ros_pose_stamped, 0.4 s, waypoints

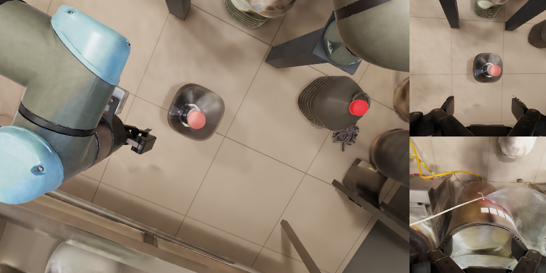R 379 -366 1106, 46 2 -89, -2 100 1, 88. L -461 170 988, 0 -12 -99, 0 -99 12, 87. Camera -314 85 1531, -18 -14 -97, 43 -90 5
right_pose: {position: {x: 0.3791, y: -0.3660, z: 1.1059}, orientation: {x: -0.009, y: 0.971, z: 0.008, w: 0.237}}
right_gripper: {position: 0.0876}
left_pose: {position: {x: -0.4605, y: 0.1700, z: 0.9880}, orientation: {x: 0.998, y: 0.000, z: -0.001, w: 0.059}}
left_gripper: {position: 0.0871}

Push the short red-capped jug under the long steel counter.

right_pose: {position: {x: 0.4014, y: -0.4623, z: 0.9987}, orientation: {x: 0.154, y: 0.970, z: 0.082, w: 0.171}}
left_pose: {position: {x: -0.4605, y: 0.1699, z: 0.9880}, orientation: {x: 0.998, y: 0.000, z: -0.001, w: 0.058}}
